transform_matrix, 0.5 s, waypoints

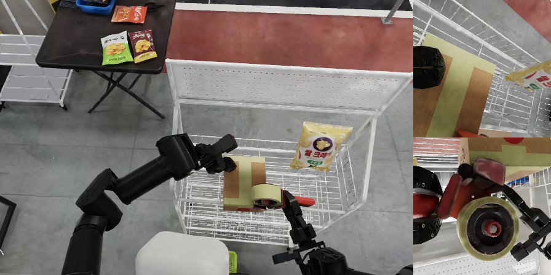R 384 -314 178, 94 33 5, -2 -9 100, 30. L 511 -138 131, 20 -58 -79, -95 -31 -1, 0. Camera 60 -40 1218, 47 1 -88, 2 -100 0
right matrix: -0.329 -0.018 0.944 0.384 0.941 -0.087 0.326 -0.314 0.076 0.996 0.045 0.178; gripper: 0.030
left matrix: 0.241 -0.951 0.195 0.511 -0.750 -0.310 -0.584 -0.138 0.616 -0.006 -0.788 0.131; gripper: 0.000

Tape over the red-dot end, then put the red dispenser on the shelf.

right matrix: -0.321 -0.016 0.947 0.383 0.944 -0.081 0.319 -0.355 0.071 0.997 0.041 0.175; gripper: 0.000
left matrix: 0.252 -0.949 0.190 0.509 -0.757 -0.315 -0.572 -0.134 0.603 0.001 -0.798 0.124
